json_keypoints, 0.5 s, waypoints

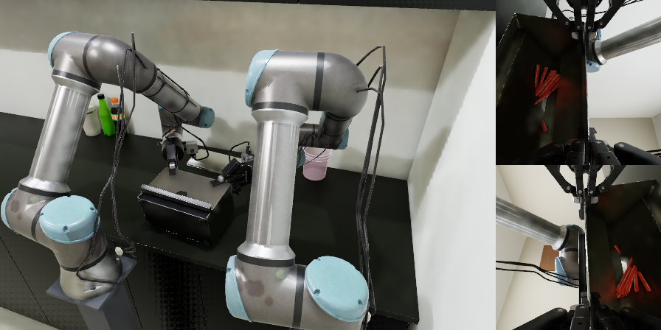R 317 78 145, -75 66 -1, 1 -1 -100, 6. L 333 232 145, -88 -48 -2, -2 0 100, 6. Camera -422 -276 744, 79 27 -54, 31 -95 -1
{"right": {"points": [407.0, -1.1, 147.2, 317.0, 78.5, 158.2, 317.3, 78.3, 132.6]}, "left": {"points": [438.4, 289.4, 146.6, 332.9, 231.7, 157.5, 333.4, 231.6, 131.9]}}

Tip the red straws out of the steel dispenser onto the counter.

{"right": {"points": [395.0, -2.6, 131.2, 313.9, 76.2, 172.6, 307.4, 76.9, 153.7]}, "left": {"points": [426.3, 288.3, 128.9, 329.6, 229.4, 170.0, 323.2, 230.1, 151.0]}}
